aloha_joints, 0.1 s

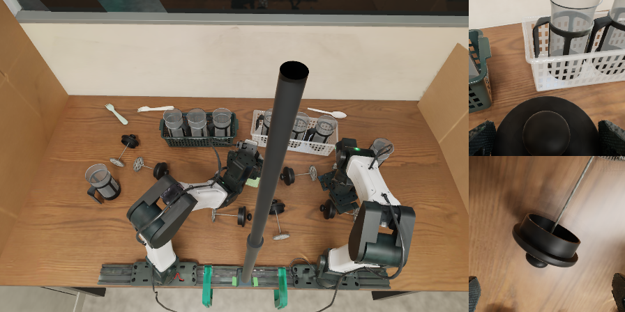R joints -7 85 58 -67 2 63, 226 -287 103, -6 -4 -100, -94 -33 7, 91. L joints -44 98 44 27 -23 -12, 378 -10 133, 87 -27 -41, -29 -96 1, 71. Camera -153 43 979, 53 0 -85, 2 -100 1
[-0.772, 1.708, 0.771, 0.476, -0.395, -0.208, 0.78, -0.118, 1.481, 1.020, -1.167, 0.042, 1.102, 0.99]

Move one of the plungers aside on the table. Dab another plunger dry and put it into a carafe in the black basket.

[-0.771, 1.654, 0.775, 0.480, -0.395, -0.205, 0.33, -0.008, 1.528, 1.103, -1.239, 0.207, 0.571, 1.00]
